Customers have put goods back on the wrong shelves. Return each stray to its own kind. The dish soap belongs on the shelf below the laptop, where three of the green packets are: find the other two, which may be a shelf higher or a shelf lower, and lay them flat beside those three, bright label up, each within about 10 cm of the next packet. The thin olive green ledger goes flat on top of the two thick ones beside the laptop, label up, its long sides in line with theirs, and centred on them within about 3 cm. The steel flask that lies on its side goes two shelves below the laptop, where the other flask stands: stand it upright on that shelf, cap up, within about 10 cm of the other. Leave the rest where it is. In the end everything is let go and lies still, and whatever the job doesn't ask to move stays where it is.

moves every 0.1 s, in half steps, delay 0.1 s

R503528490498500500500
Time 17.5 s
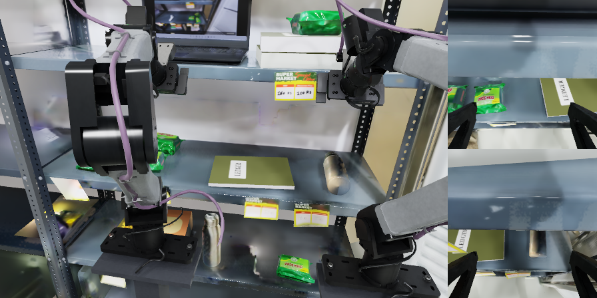C525 R571547422512555582599500485090 L463547438516556581598499481090

R509556481494502500500
R509562479494502500500
R509560483496502502500
R509558489498502504500
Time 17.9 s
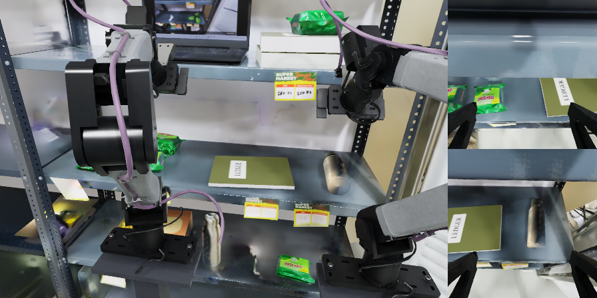C525 R572559417513561578599498485090 L463547438516556581598499481090

R511570491498502504500
R506546498
R507544510500502504500
R509546519500502504500
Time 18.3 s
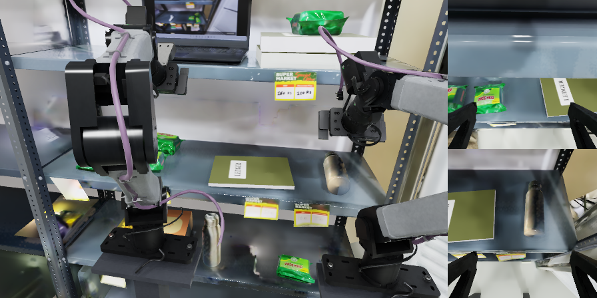C525 R574569415513565575599498484090 L463547438516556581598499481090

R514566523496504504500
R509548519
R508544532498500502500
R513540545498500502500
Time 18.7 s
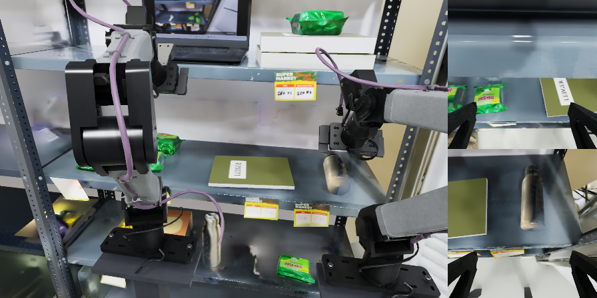C525 R577580417514570570598499481090 L463547438516556581598499481090

R521554553496500502500
R515540543
R515536547500498502500
R516526557502498502500
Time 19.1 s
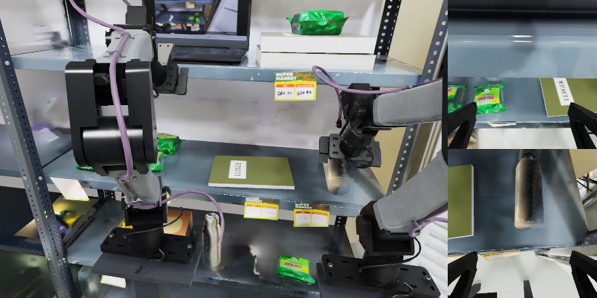C525 R580590422515575565598499479090 L463547438516556581598499481090

R522534565500498502500
R520524557500498502500
R516502559508498501500
R514488559510496501500
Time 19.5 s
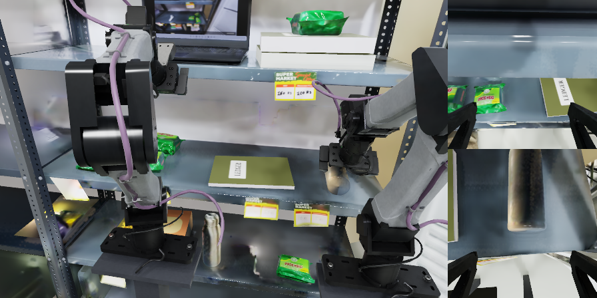C525 R583600427514580559597499477090 L463547438516556581598499481090

R514488557510498499500
R513492547508498499500
R509492542508498499500
R510490535506498500500
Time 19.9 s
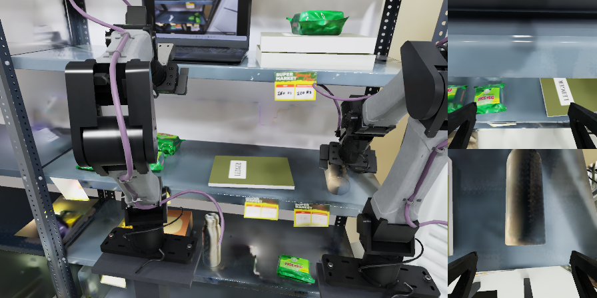C525 R586602433514580559597500477090 L463547438516556581598499481090

R510490535506498500500
R510490533506498500500
R508492534
R506490530
